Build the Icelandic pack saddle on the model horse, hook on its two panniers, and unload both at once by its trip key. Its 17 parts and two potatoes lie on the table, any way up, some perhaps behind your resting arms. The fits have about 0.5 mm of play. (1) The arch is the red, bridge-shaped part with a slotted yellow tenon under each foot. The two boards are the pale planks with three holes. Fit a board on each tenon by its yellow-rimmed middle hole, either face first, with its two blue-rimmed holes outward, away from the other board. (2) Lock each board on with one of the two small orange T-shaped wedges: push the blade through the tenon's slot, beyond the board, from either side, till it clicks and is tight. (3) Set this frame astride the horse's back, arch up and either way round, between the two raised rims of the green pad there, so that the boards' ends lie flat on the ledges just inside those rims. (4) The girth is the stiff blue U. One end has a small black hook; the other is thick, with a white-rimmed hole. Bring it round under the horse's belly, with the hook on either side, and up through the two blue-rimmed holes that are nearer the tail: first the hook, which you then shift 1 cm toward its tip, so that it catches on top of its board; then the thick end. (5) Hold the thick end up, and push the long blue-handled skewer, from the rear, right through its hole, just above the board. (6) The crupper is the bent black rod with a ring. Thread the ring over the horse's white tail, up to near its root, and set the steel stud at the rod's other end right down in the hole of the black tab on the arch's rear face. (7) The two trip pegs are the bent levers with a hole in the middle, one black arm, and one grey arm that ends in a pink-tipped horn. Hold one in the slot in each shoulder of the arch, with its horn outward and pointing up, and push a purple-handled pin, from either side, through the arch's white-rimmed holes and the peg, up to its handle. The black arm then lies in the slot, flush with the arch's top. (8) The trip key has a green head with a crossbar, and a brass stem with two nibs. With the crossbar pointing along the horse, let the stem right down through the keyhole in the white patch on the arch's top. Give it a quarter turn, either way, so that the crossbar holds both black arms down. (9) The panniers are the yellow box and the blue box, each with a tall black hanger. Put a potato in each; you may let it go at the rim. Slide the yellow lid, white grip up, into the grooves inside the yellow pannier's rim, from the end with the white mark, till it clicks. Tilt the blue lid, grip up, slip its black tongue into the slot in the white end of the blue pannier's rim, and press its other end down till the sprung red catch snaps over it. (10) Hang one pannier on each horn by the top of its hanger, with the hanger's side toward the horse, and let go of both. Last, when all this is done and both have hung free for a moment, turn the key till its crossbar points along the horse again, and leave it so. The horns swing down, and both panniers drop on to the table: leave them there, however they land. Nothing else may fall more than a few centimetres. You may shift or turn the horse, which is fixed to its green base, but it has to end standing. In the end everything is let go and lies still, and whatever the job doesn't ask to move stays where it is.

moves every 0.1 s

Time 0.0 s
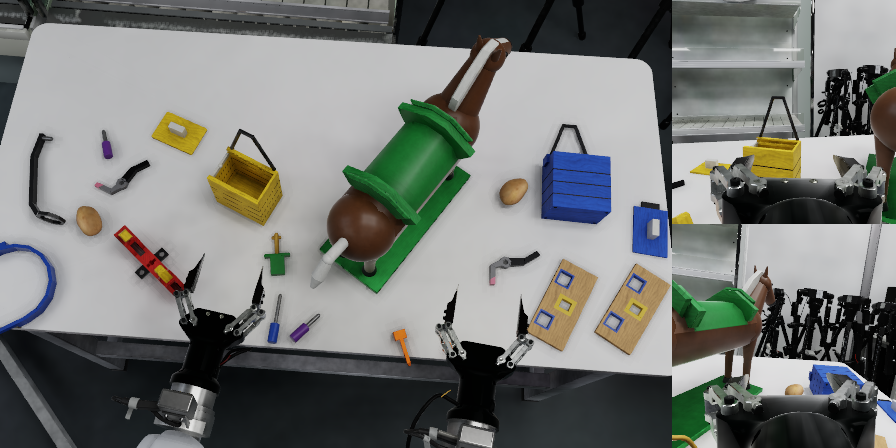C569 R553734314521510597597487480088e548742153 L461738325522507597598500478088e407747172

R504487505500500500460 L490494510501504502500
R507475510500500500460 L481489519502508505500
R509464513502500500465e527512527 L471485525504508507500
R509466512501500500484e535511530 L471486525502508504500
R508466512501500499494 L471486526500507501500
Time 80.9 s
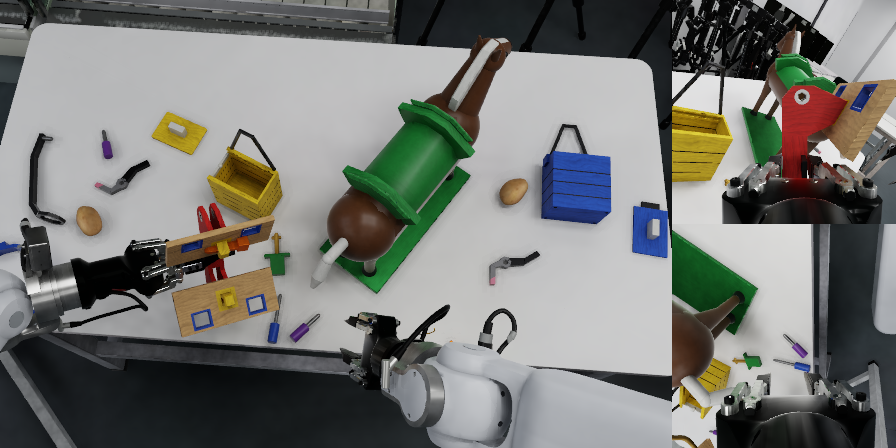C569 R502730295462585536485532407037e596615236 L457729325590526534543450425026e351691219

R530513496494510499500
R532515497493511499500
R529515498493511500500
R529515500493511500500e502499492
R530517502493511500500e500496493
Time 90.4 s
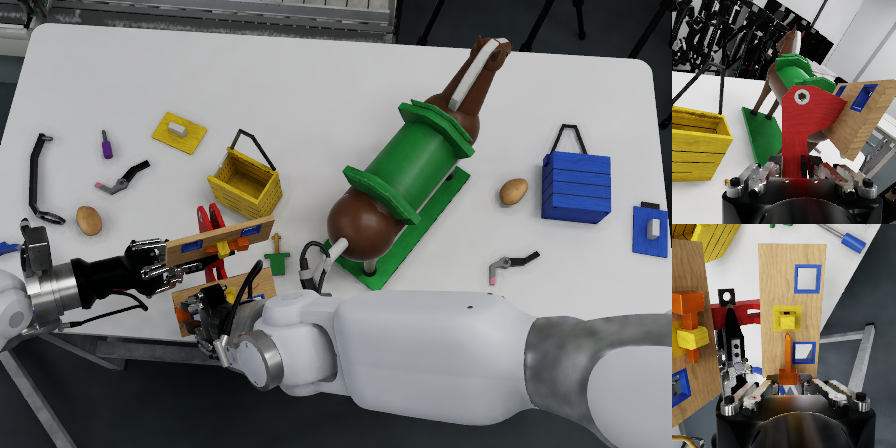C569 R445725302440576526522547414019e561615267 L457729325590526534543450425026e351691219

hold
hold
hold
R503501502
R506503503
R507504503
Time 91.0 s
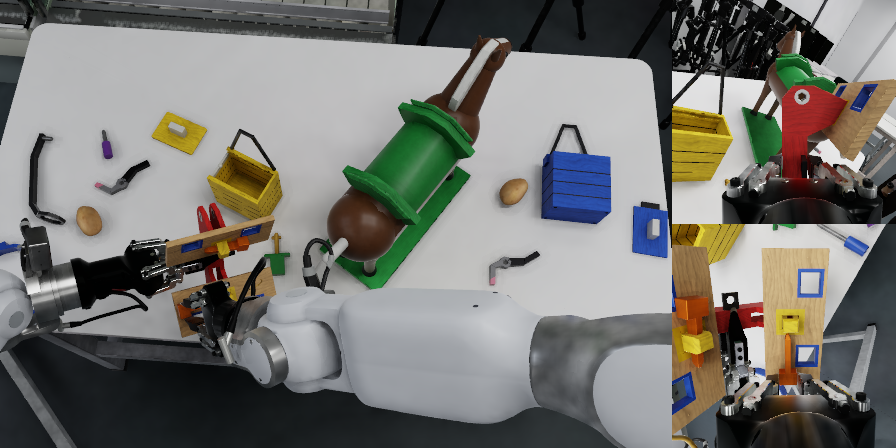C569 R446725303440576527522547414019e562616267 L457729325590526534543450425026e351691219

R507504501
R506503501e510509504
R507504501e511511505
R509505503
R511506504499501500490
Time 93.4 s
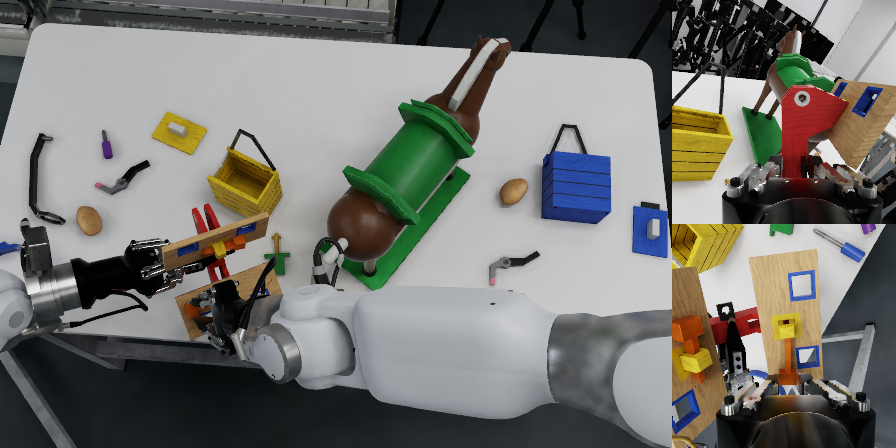C569 R447726303440575526521546414019e566619268 L457729325590526534543450425026e351691219

R494498497
R494497498e500505504
R494497499e501507505
R494497498
R497499499
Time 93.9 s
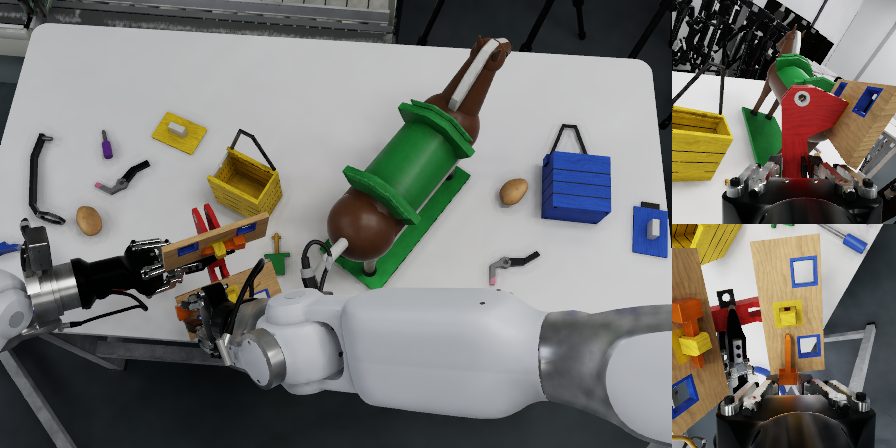C569 R445725302440576526522547414019e565620269 L457729325590526534543450425026e351691219

hold
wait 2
R501501499501499497490
R503503499502497495490
R504502499503496494490
R505503500503497494490
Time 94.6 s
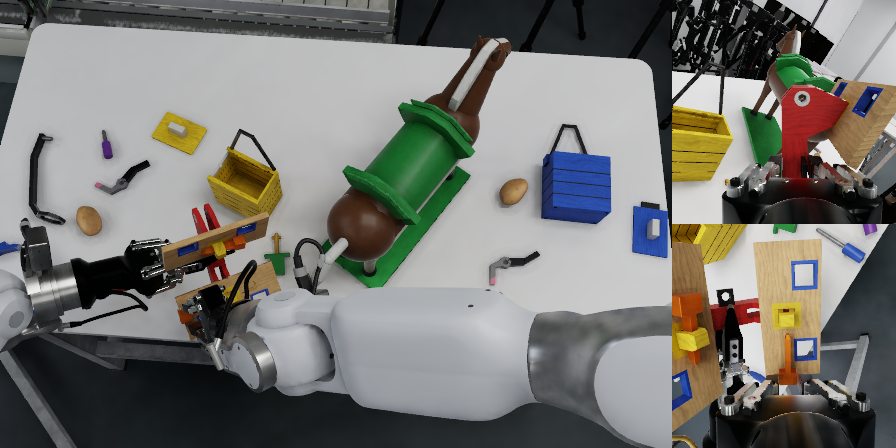C569 R446726301444579526528547417019e562618269 L457729325590526534543450425026e351691219

R503502500502498496490e499501501
Re503504503
hold
hold
hold
R503500502
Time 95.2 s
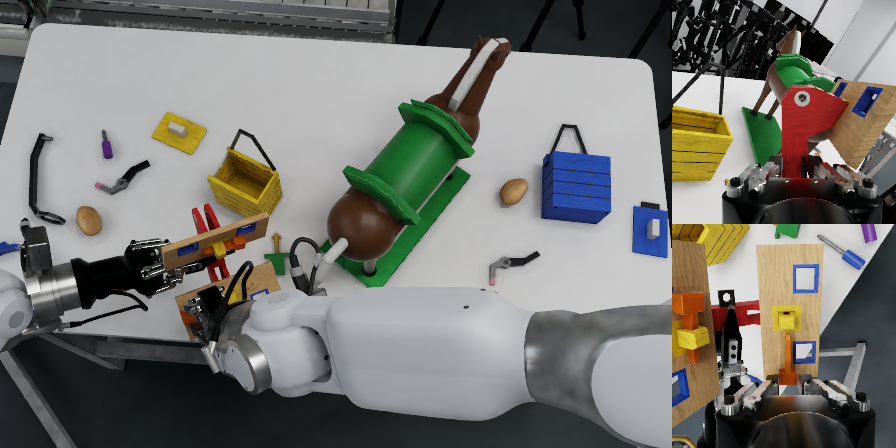C569 R446726301446580526531547417020e562618269 L457729325590526534543450425026e351691219

R505501504500500501490
R506502504
R506503502
R506503501e509508503
R507504502e510509503
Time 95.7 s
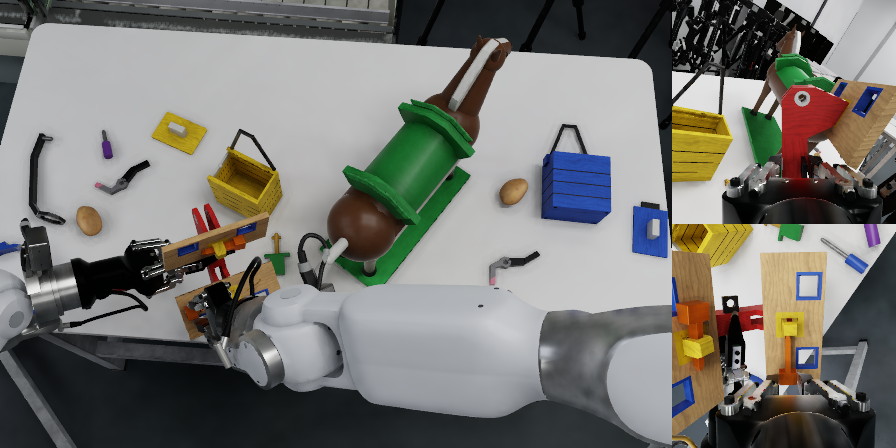C569 R448726302444579526530548418020e565620269 L457728325590526534543450425026e351691219

R509504504499500500490
R511505505
R511505506
R510506506
R510506506
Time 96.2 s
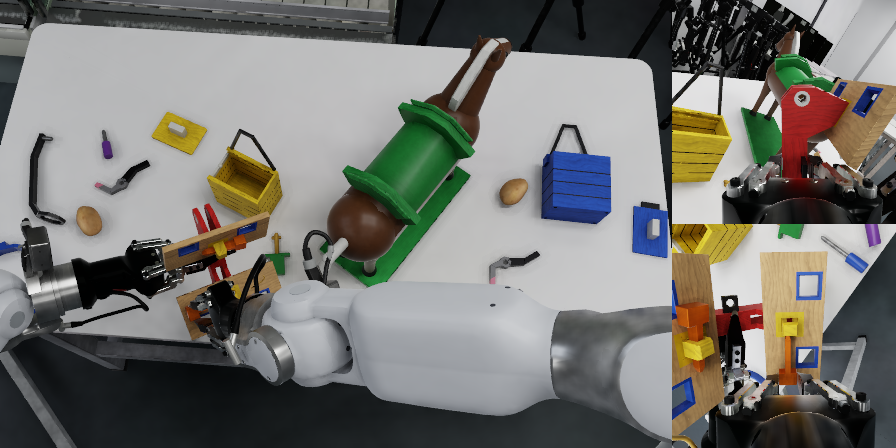C569 R448726302442578524531548418020e568621269 L457728325590526534543450425026e351691219

R510506506
R509506506
R509506506
R509506506
R509506506
R509506506
R509506506
R509506506
R509506506
R509506506
R509506506
R506506504
R503505502500502498490
R501504501500502498490
R499503499
R496500498501501499490
R494499497
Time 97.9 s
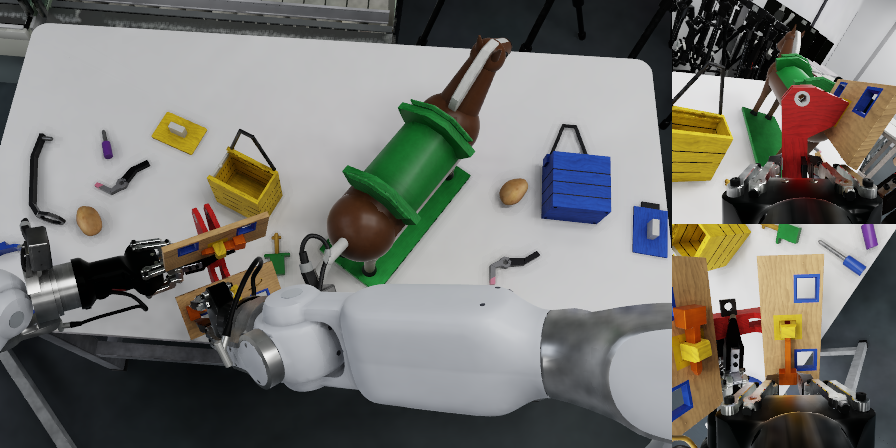C569 R448727302445579526530548417020e566621270 L457729325590526534543450425026e351691219

R493498495e496503504
R495498496e498504504
R497500498
hold
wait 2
R502501501
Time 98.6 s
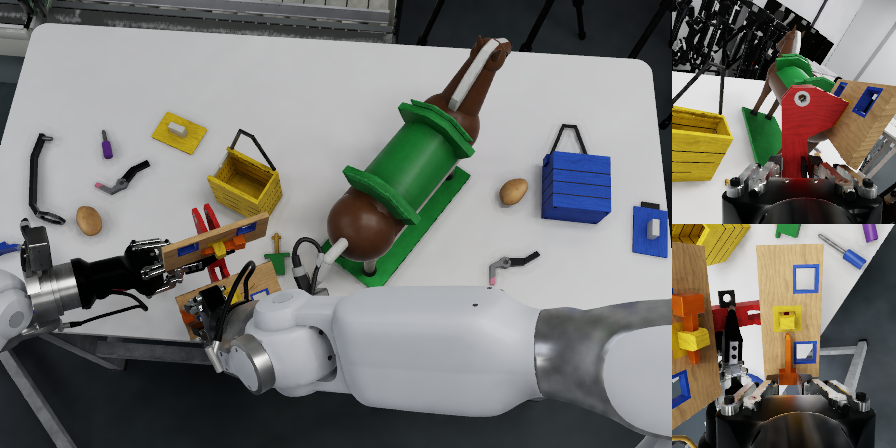C569 R446726301445579526530548418020e565622271 L457729325590526534543450425026e351691219

R505502503499499500490
R507502503
R507502504
R505502502
R505502502
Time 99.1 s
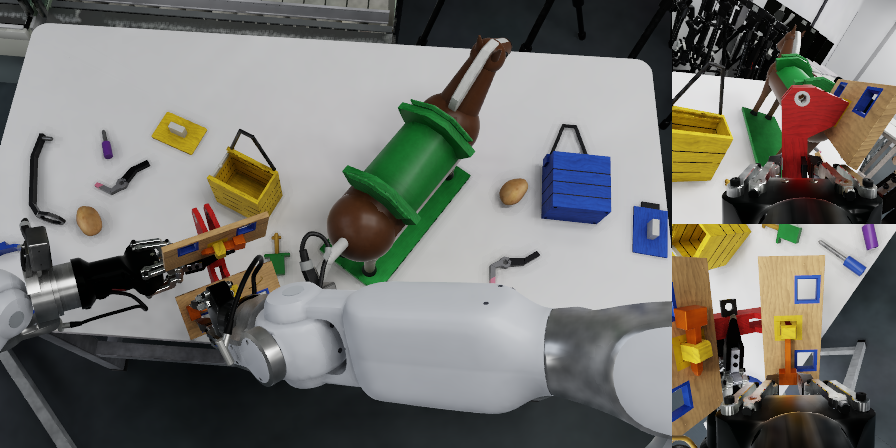C569 R449727303445579525531547417020e567622270 L457729325590526534543450425026e351691219

R507502503500499501490e510506500
R508502503e513507500
R507502503
R503501500
hold
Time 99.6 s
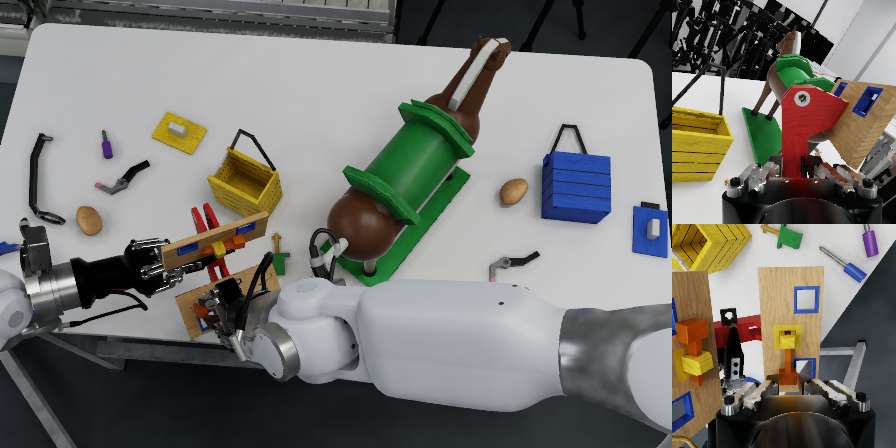C569 R451727304444579525531548418020e571624270 L457728325590526534543450425026e351691219

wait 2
R505501502499498502490
R508501504498497504490
R507502504498500502490
R505501504499500501490
R505501503
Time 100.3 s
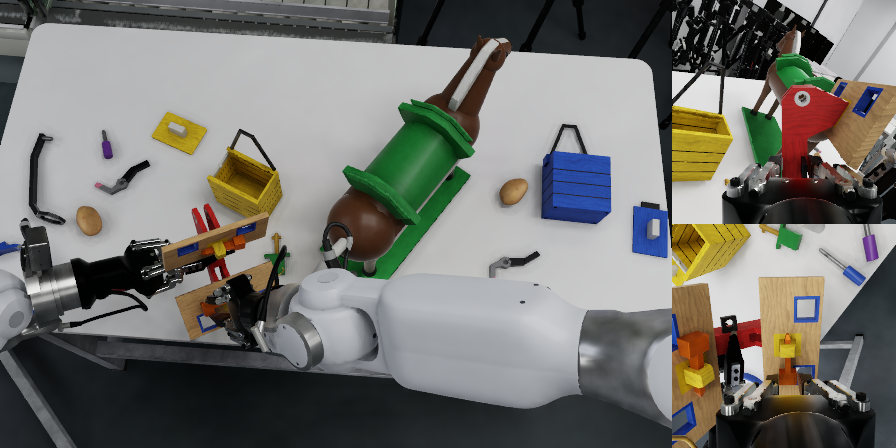C569 R453727304440577521532548418020e575626269 L457729325590526534543450425026e351691219

R505501503
R504501503
R505501503
R506501504
R506501504
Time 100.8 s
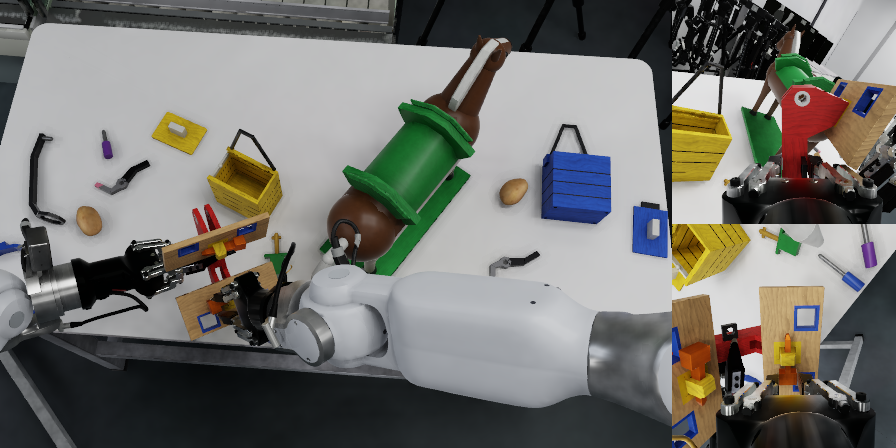C569 R455728305439577521532548418020e577626268 L457728325590526534543450425026e351691219

R505501504
R504501504
R504501504
R504501504
R504501504
R504501504
R504501504
R504501504
R504501504
R503501504
R503501504
R504501504
R504501504
R503501504500501499514
R503501504500501499513
R503501503500501500511
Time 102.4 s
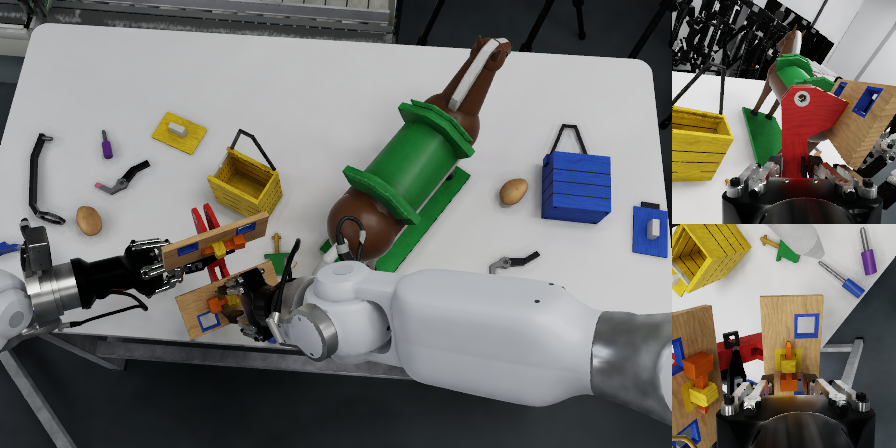C569 R457728307440577522531547418030e577626268 L457729325590526534543450425026e351691219

R498499498
R498500497
R499500498
R499500498
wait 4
R506491497
R513483495
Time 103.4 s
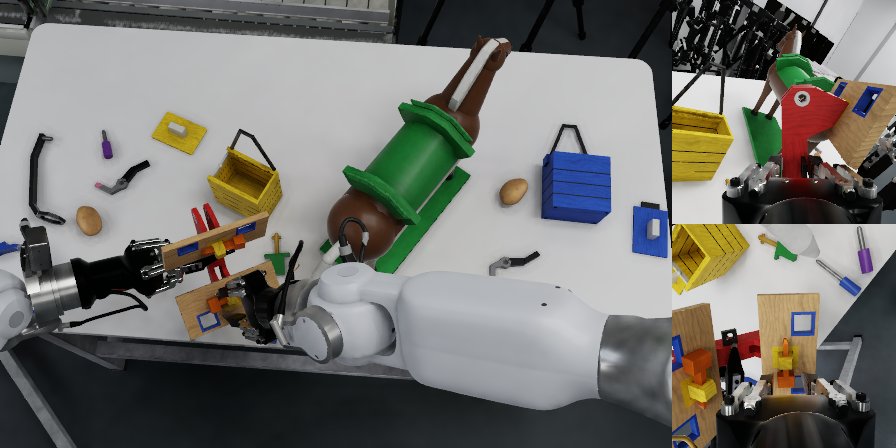C569 R458726305440577521531547417031e579626266 L457729325590526534543450425026e351691219

R517477496
R517478495
R510487497 L503493505507500506490
R503496499 L506486511513501511490
L510478514516501512490
